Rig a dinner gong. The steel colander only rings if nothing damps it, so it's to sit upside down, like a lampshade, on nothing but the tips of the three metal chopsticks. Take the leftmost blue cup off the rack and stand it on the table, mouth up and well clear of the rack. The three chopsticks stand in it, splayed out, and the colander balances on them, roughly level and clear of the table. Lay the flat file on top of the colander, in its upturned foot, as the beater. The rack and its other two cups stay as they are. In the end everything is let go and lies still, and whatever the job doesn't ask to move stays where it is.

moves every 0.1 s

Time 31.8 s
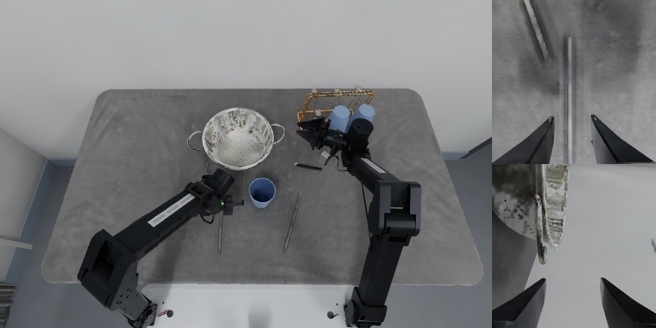C564 R540679377408508539491400499043 L477713316507598517600492503029

L501512503
L501510503501499498500
L501509502
L501506503
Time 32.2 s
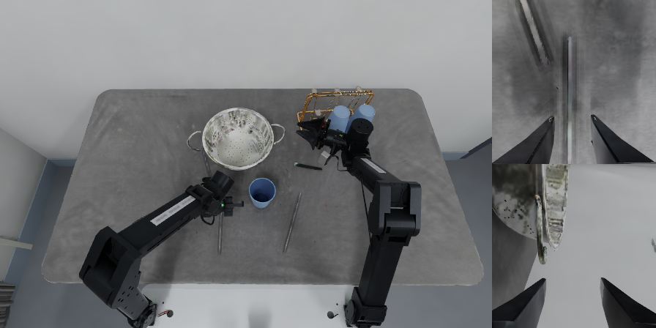C564 R540679377408508539491400499043 L477717316509598518599490504029

L500506502
L500507502
L500509502
L500507502
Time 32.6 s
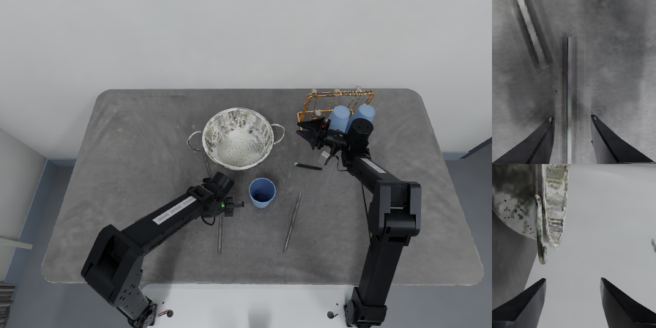C564 R540679377408508539491400499043 L477718316509598518599490504029

L499505502500500499471
L499505501500500499471
L500505499499500500484
L500504498
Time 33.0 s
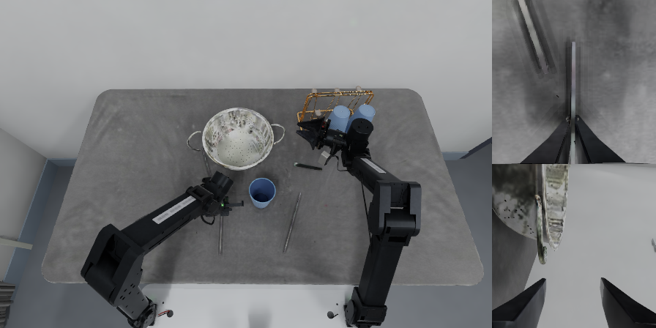C564 R540679377408508539491400499043 L477719317510598519599489504003

L500504498
L500504498
L500503498
L500503498
L500503498
L500503498
L500503498
L500503498
L500503498
L500503498
L500503498
L500503498
L500503498
L500503498
L500503498
L499489497500501500498
L499475495502501500498
L503456497508503499498
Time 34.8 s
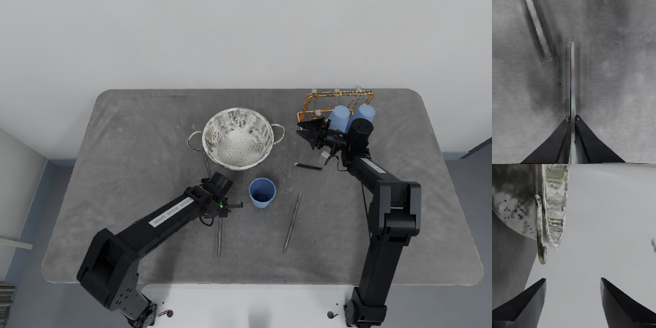C564 R540679377408508539491400499043 L477714315510598519599489503003

L509443505515505498498
L512439511519505498498
L514441514521505499498
L516443517523504500498
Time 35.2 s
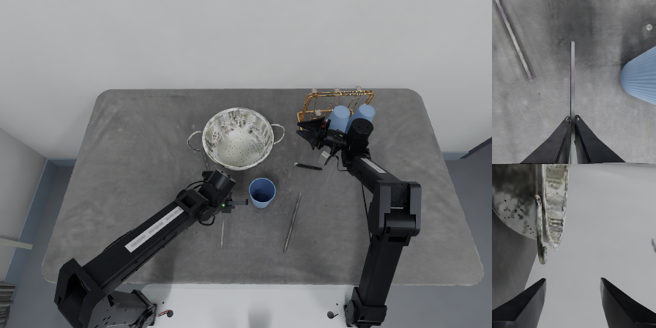C564 R540679377408508539491400499043 L483694318515591539599487493003

L518443519524504500498
L519442522525503500498
L520441524526503500498
L522442525527502499498
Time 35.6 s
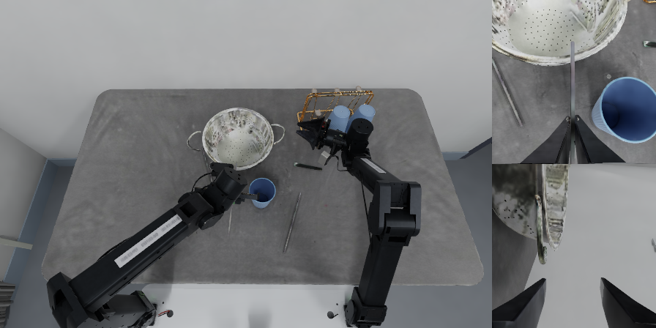C564 R540679377408508539491400499043 L491675325517576563598491484003

L523442526527502499498
L526444528528502499498
L528448531529501498498
L533457534529501498498
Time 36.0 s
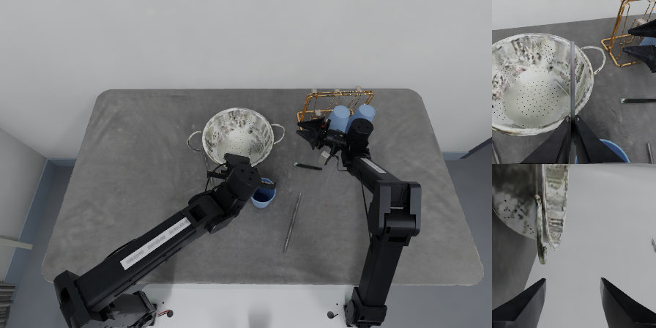C564 R540679377408508539491400499043 L502659335521552583597497478003

L537461537529501497498
L533473531524500497498
L526482525518500497498
L513487515510499497498
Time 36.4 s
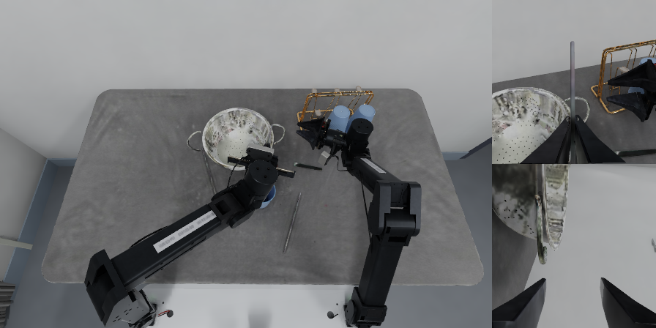C564 R540679377408508539491400499043 L514654346523531592597501475003

L504488507506499497498
L499487503504499498498
L499489502503499498498
L498491502
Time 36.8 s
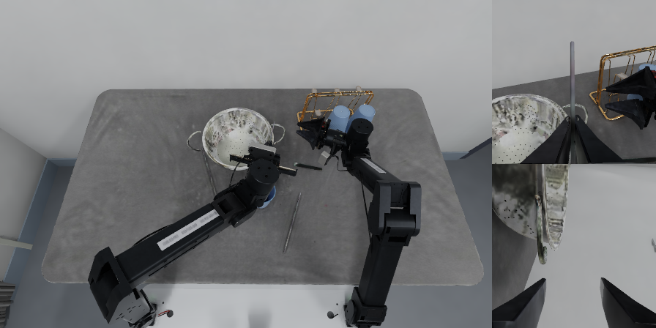C564 R540679377408508539491400499043 L514653347523528593597501475003

L498491502
L499492501
L499494501
L499496500
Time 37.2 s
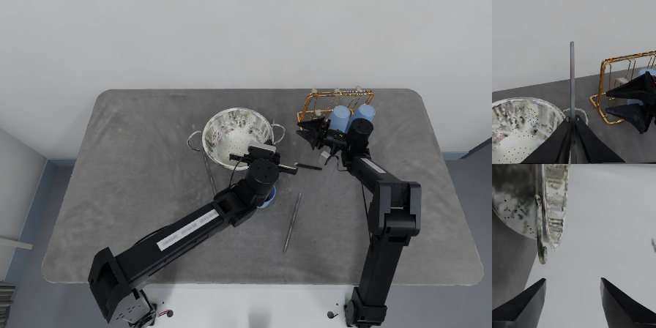C564 R540679377408508539491400499043 L514652347523527594597500476003

L499498500
hold
hold
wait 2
L500512497
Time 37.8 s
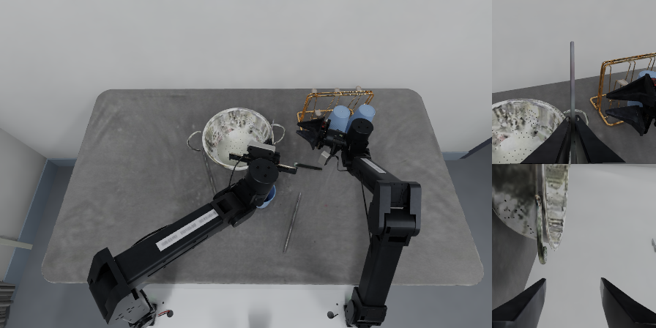C564 R540679377408508539491400499043 L514651347523526594597500476003

L500523494
L500533491
L501536489
L500527492
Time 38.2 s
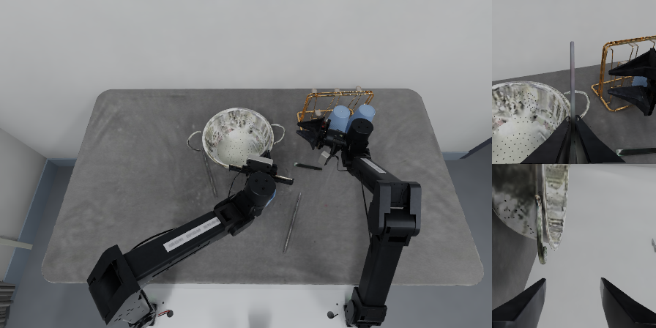C564 R540679377408508539491400499043 L513663344523527594597501476003

L500527492
L500530492
L501532491
L500526493
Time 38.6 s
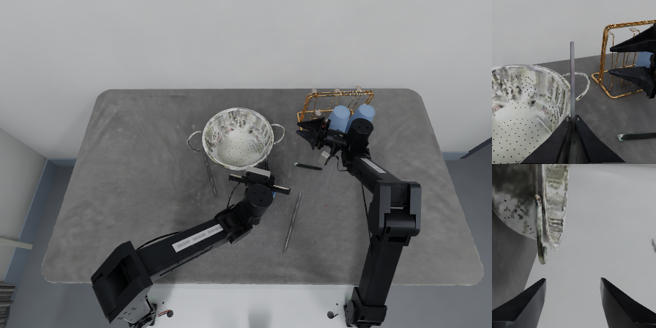C564 R540679377408508539491400499043 L513673341523526594597501476003

L500520494
L500518495
L501516496
L501514496
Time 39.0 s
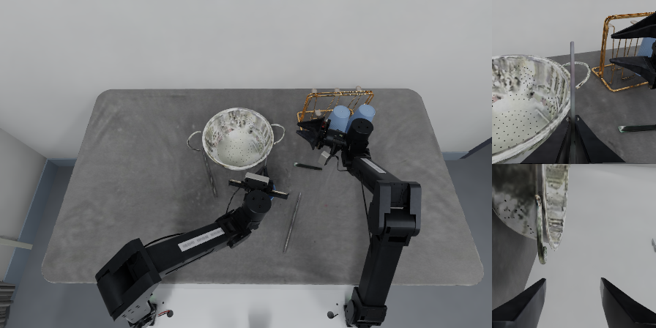C564 R540679377408508539491400499043 L512678340523525594597500476003

L501511496
L501511497
L500512497
L500513496
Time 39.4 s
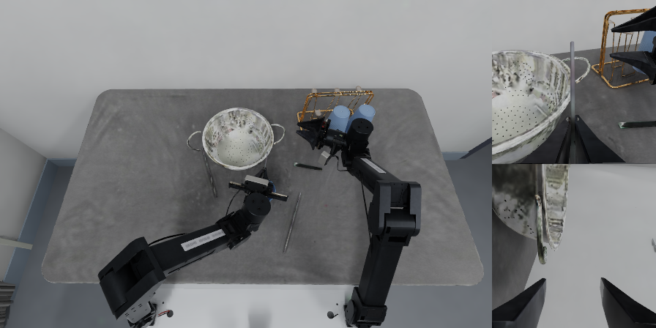C564 R540679377408508539491400499043 L512681339523525594597500476003

L500511496
L501508497499500500522
L501506498499500501522
L501506498499500501516
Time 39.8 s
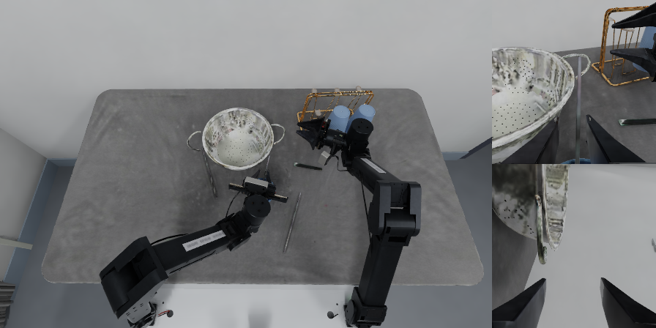C564 R540679377408508539491400499043 L512682338523525594597500476022

L501506498
L501506498
L501505499
L500504499
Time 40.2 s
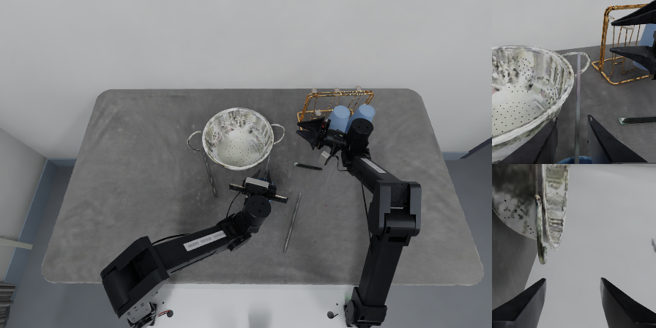C564 R540679377408508539491400499043 L512682338523526594597500476023

L500503499
L500502499
hold
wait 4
L497498491
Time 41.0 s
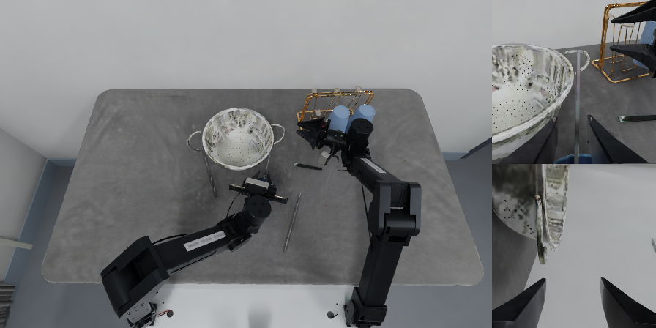C564 R540679377408508539491400499043 L512683337523526594597501476023

L495495481
L494489463499500499500
L494486451498500499500
L503496445490501502500
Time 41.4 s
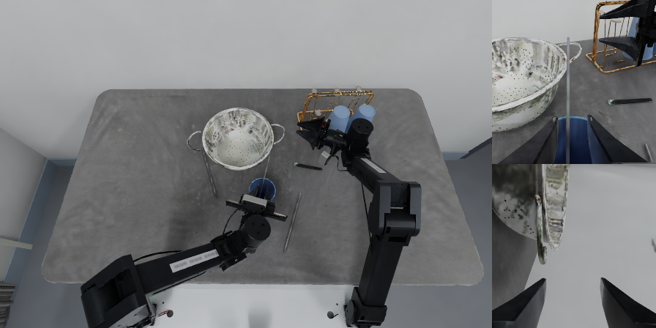C564 R540679377408508539491400499043 L511680322524529592597500474023

L511506446482502505500
L521522456473503508500
L527531466467504510500
L534546476464504512507
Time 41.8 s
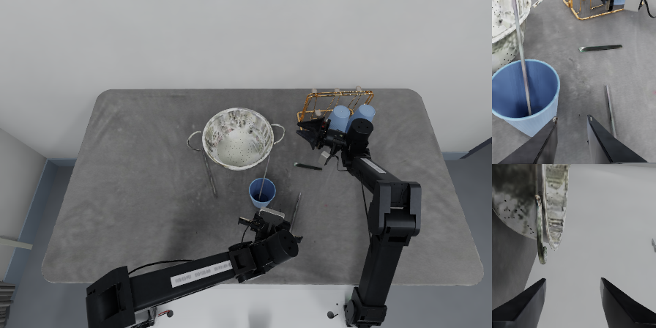C564 R540679377408508539491400499043 L522688308524560576595500470024

L539555479464503513507
L534548485475501510505
L526536490486500506500
L514516496495500502500
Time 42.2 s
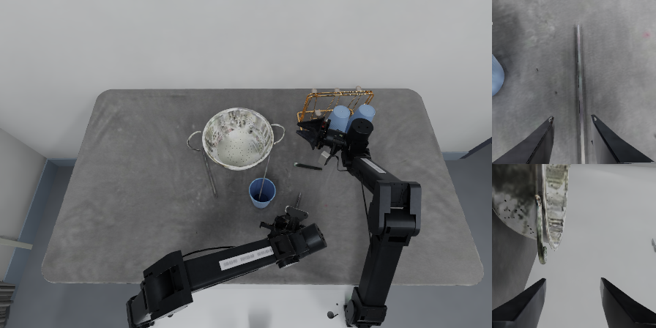C564 R540679377408508539491400499043 L534705303517581556595502468029

L506503498
L502497501
L502497501
L501497501
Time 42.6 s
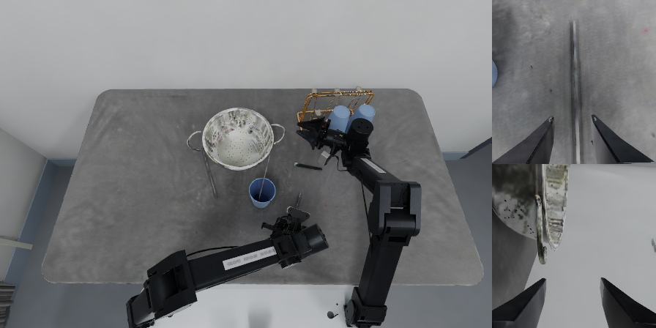C564 R540679377408508539491400499043 L535705303517582555595502468029

L501498501
hold
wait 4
L500510495500498500500
L499519491
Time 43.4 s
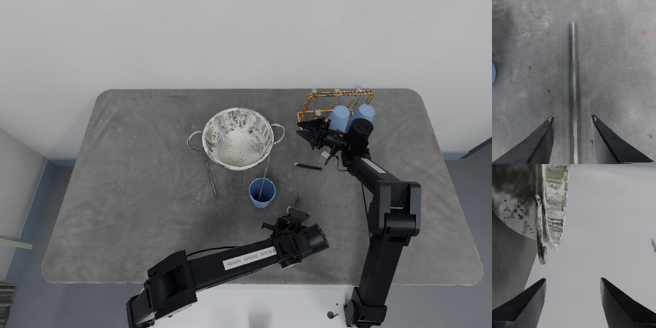C564 R540679377408508539491400499043 L535707302517582555595501469029

L499521490
L499519494501498500500
L500515498
L499514499
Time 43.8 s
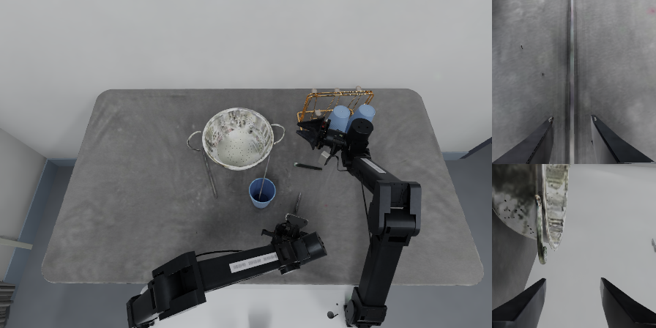C564 R540679377408508539491400499043 L535713299517582555595501470029

L499512499
L499510499
L499508499
L499508499
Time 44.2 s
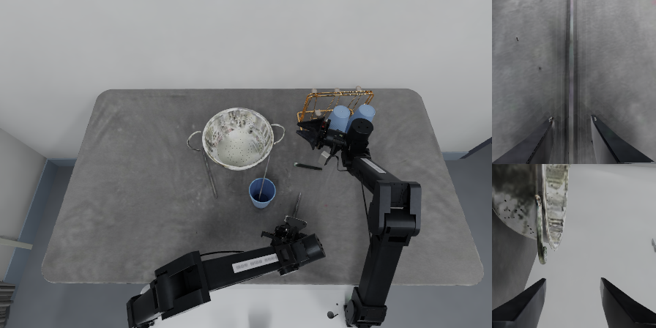C564 R540679377408508539491400499043 L535716299517582555595500470029

L499508500
L499510500
L498508500
L498504500501499501471
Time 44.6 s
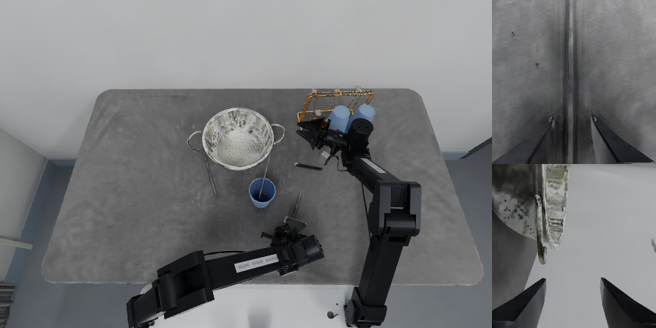C564 R540679377408508539491400499043 L535718299517582555595500470023

L499502500501499501471
L498502500501500501484
L499502500
L499502500
L499502500
L499502500
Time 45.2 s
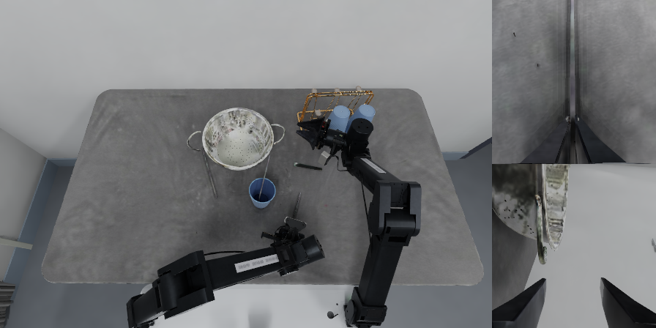C564 R540679377408508539491400499043 L535718299516581556596501471004

L499502500
L499502499
L499501499
hold
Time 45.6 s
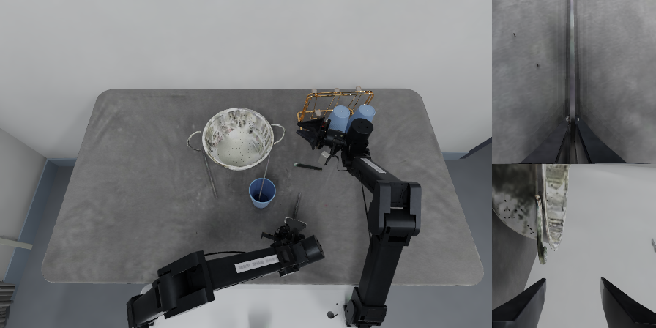C564 R540679377408508539491400499043 L535718299516581556596501471004

hold
L492489502
L485478504500501501498
L478462506502508508498
L477451508505515513498
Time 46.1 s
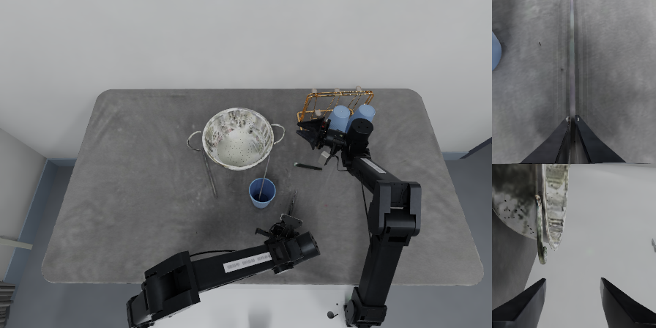C564 R540679377408508539491400499043 L529711300514582556593508465004

L475449508506520519498
L475449510508522522498
L475451510508522523498
L476452509507522523498
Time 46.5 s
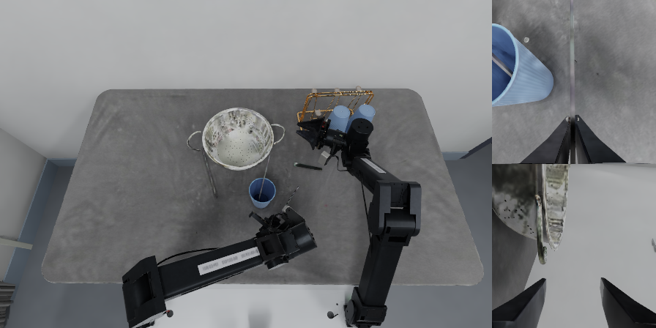C564 R540679377408508539491400499043 L520694303507581558575534443004

L477455509506522523498
L478456509506523523498
L479458510506523524498
L479459510506522524498
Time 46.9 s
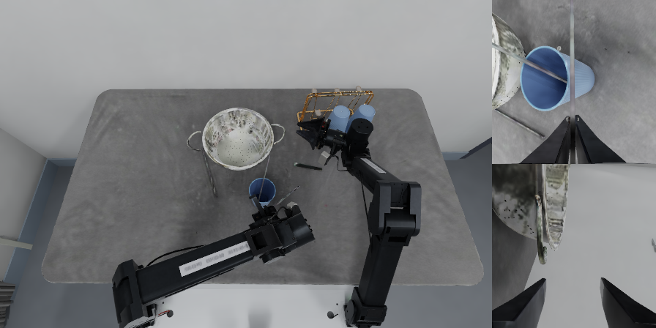C564 R540679377408508539491400499043 L513680306500579562542556429004

L479461510505522524498
L479462510505522524498
L479463511504521524498
L480465511504521525498
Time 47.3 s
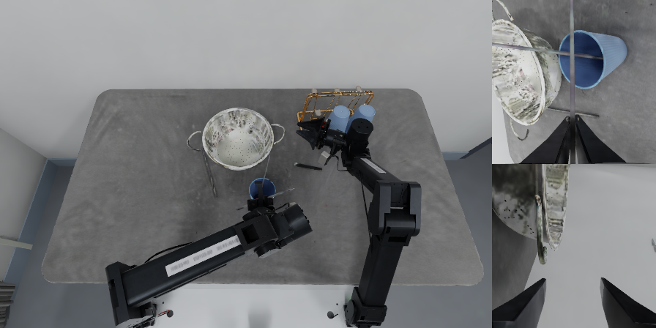C564 R540679377408508539491400499043 L506668310494575566502566425004

L480468511504520525498
L480470510503520525498
L479472511503520525498
L479473511503520526498
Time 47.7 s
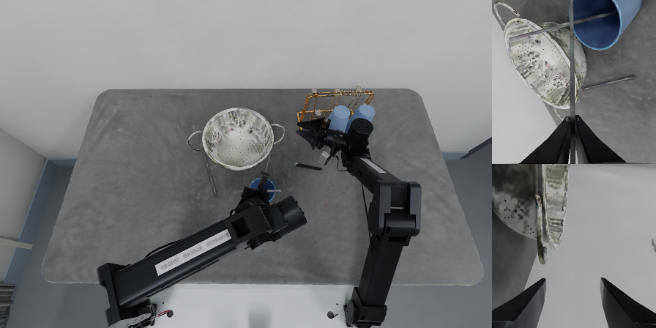C564 R540680377408508539491400499043 L499659313487570570462562431004

L480476512503519526498
L480479512502519526498
L484484509502515522498
L487489507502512518498
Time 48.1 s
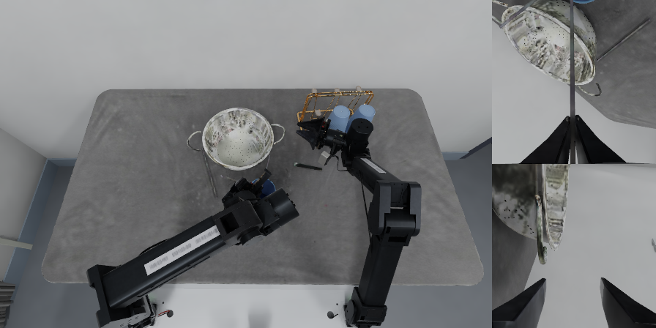C564 R540680377408508539491400499043 L493654317481564574431545443004

L493493503501507509498
L497493502501503502498
L499493500
L498495500
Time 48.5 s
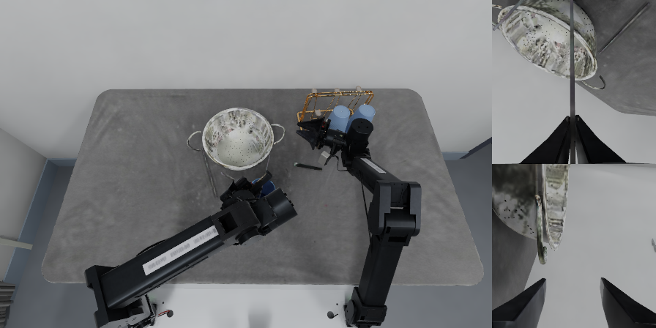C564 R540680377408508539491400499043 L492654318480563575426541447004

L498495500
L498494500
L499495500
L499497500
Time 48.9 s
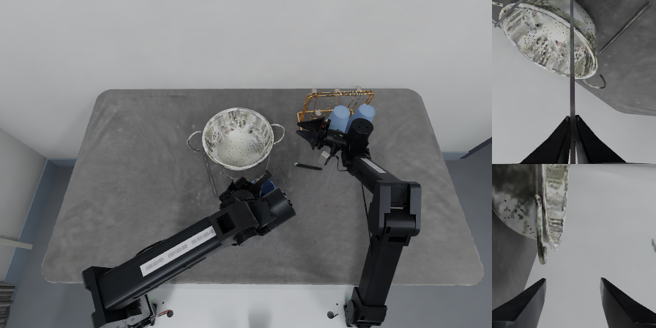C564 R540680377408508539491400499043 L491653318481563576426542447004

hold
hold
hold
hold
L504509501
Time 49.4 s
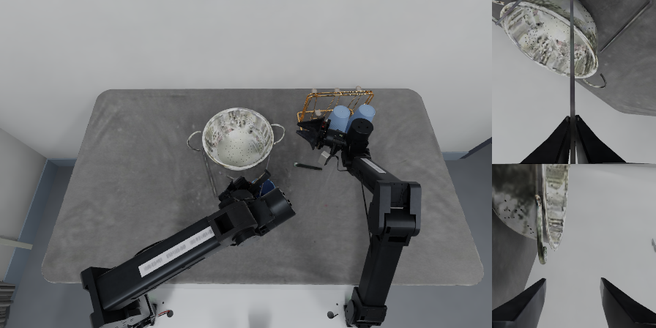C564 R540680377408508539491400499043 L491652318481562576426542447004

L507518502
L510529503
L513535503
L514538503
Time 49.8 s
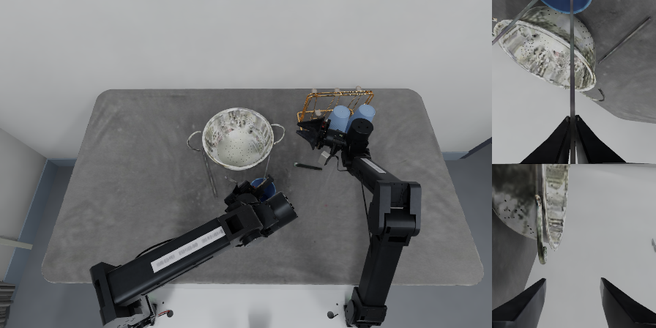C564 R540680377408508539491400499043 L494663319481563576426541447004

L514538503
L512534503
L511529502
L509524502
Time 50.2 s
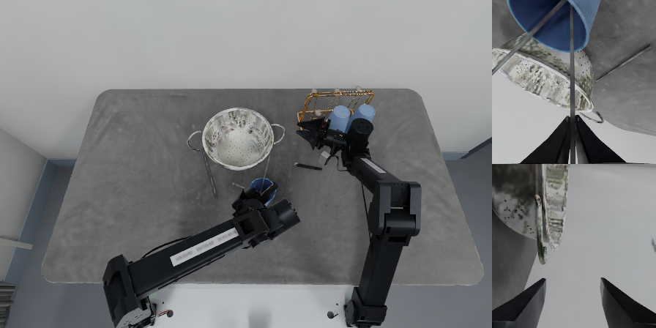C564 R540680377408508539491400499043 L498675320481563576426542447004

L506514501
L505512501
L504512500
L504514500
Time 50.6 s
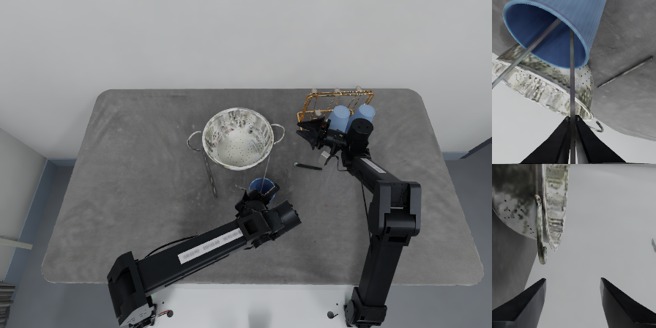C564 R540680377408508539491400499043 L499680320481563576426542447004

L504512500
L503511500
L502508499
L502507499
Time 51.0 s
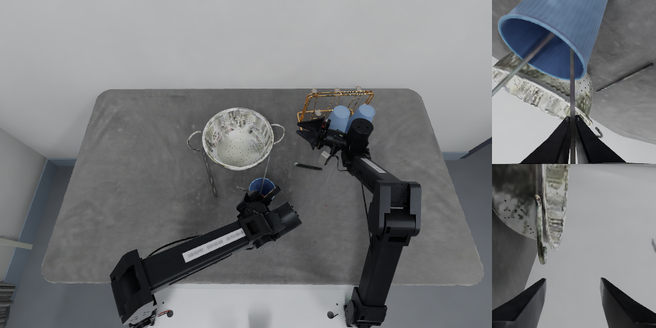C564 R540680377408508539491400499043 L500682321482563576427542447004

L503509499
L503511500
L502508500
L501504499500500501522
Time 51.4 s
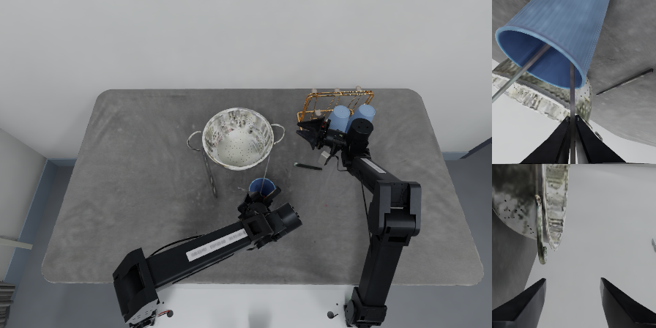C564 R540680377408508539491400499043 L501684321482563576427542447004

L500503499500500501522
L500503499499500501516
L501503499
L501503499
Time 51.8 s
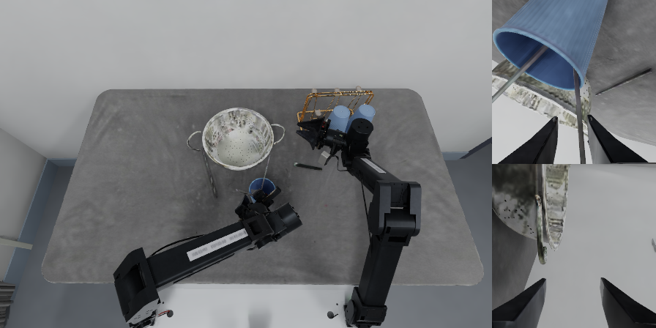C564 R540680377408508539491400499043 L500685321481563576426542447023

hold
hold
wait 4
L502494492
L503488485
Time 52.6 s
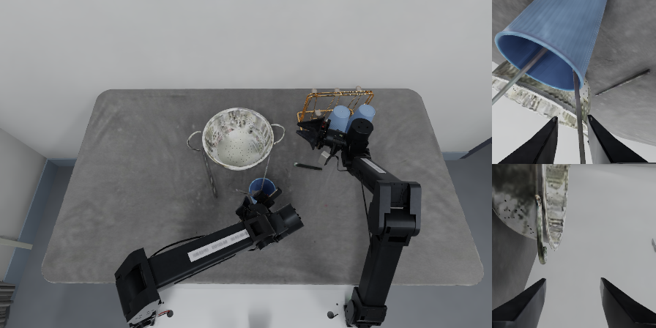C564 R540680377408508539491400499043 L502684319481563575426541447023

L497480474
L487474467
L464475474499500499500
L444483484496502499500
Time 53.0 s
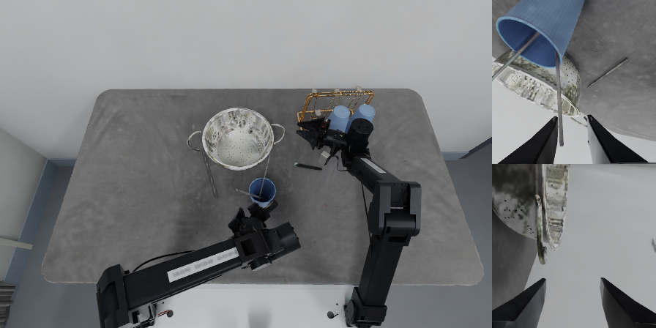C564 R540680377408508539491400499043 L494676308483565574426541447023

L436496505492504499500
L440506519490507499500
L449517532488511500500
L457522537488514502500
